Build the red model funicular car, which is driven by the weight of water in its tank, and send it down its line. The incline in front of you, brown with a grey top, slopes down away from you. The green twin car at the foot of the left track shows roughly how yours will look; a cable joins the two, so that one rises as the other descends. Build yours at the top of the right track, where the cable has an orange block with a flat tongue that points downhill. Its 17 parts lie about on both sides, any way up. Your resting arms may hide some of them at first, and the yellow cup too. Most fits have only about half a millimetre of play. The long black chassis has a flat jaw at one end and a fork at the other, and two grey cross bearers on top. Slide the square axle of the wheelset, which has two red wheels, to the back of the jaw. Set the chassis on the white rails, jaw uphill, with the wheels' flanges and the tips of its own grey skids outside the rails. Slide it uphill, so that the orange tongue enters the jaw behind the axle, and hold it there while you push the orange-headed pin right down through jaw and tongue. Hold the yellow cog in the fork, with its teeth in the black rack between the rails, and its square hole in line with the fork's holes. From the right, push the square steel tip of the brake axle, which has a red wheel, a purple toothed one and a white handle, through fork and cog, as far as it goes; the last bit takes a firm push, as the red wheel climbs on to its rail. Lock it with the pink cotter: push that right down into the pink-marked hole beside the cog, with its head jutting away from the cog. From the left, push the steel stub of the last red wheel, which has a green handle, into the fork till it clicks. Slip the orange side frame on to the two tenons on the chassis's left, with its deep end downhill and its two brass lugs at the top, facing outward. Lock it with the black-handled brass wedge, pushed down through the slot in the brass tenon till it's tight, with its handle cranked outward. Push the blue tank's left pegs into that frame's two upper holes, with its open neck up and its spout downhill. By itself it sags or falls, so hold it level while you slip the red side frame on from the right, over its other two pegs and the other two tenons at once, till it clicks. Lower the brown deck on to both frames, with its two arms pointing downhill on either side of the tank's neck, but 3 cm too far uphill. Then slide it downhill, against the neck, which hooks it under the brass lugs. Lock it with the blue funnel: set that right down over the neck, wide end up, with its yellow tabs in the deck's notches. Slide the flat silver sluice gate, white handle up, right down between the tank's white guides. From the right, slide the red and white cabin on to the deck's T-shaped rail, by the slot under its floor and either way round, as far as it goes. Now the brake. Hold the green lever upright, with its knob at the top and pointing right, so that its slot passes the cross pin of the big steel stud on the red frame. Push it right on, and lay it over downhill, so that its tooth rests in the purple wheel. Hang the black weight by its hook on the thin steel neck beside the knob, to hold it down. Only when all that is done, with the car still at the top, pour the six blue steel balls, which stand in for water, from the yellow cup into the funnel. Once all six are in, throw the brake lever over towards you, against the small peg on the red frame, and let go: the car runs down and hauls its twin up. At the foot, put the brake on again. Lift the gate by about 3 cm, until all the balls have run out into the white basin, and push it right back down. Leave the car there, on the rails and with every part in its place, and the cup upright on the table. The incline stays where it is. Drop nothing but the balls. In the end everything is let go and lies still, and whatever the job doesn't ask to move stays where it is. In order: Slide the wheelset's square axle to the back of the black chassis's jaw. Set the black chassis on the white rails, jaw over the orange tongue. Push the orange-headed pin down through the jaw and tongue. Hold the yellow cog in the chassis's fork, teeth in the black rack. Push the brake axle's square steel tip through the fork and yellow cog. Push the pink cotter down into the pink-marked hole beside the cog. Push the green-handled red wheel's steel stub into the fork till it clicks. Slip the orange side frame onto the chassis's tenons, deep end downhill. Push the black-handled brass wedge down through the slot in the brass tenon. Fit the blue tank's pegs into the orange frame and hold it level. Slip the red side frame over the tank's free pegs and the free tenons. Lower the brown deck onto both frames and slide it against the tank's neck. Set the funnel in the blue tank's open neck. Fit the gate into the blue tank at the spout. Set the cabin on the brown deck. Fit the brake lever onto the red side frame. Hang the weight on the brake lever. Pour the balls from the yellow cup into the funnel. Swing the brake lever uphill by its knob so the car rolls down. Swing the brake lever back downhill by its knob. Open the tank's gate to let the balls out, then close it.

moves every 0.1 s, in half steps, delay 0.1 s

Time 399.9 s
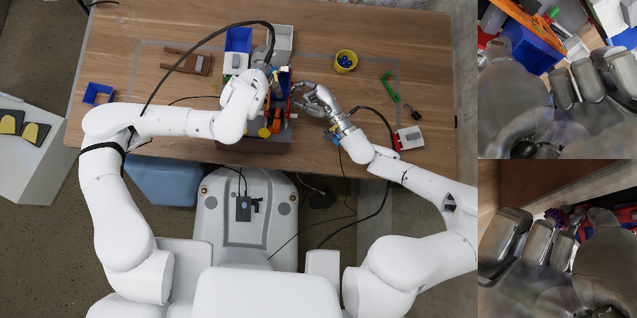C578 R540723344408534518476485404019e624663245 L526702344499600498509502600065e426661295

hold
hold
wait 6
R516494497 L500472498
R531488493 L500444500
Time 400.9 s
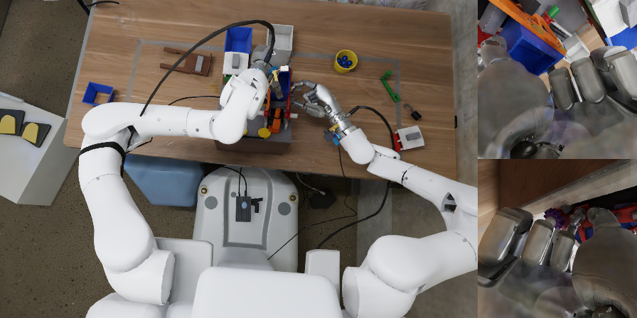C578 R540723344408534517477485404019e625663245 L526701344499600498509502600071e425660295

R541484492 L481426508
R548480494 L463428512
R540494496 L455444510
R530518497495502494500 L447458515502500504505e455460488
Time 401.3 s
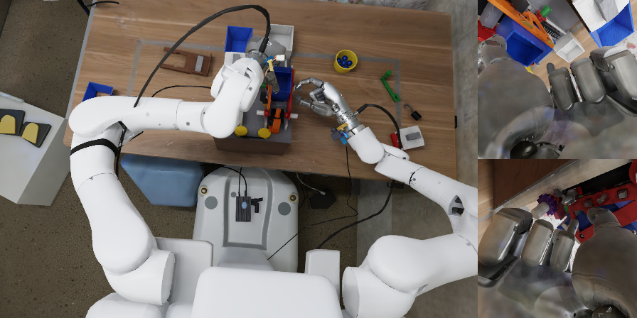C578 R544717342406531516479487403019e626661243 L521691344499600498509503600071e421654296

R522524500495504494500 L438468520503500506505e446460483
R520524500496504496500 L428468529505498506500
R520526500496504496500 L429484531505500506500
R518528498495504494500 L431500533505500508500
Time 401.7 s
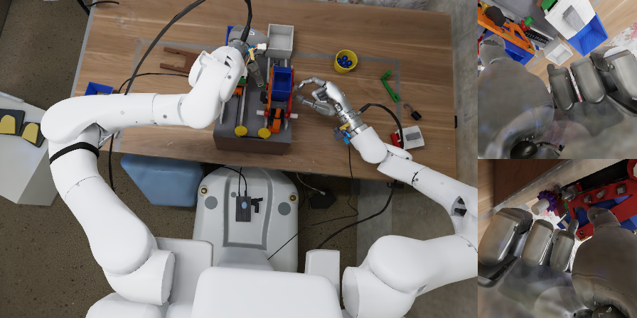C578 R546716342406531516479487403019e627660242 L508685348495600499510502599075e411648291

R518528498495504494500 L429512533503500510500
R518526498496504496500 L456510522501500506500e470484481
R518526500496504496500 L456514524501500506506e474484482
R518528500495504494500 L447518531503502510506
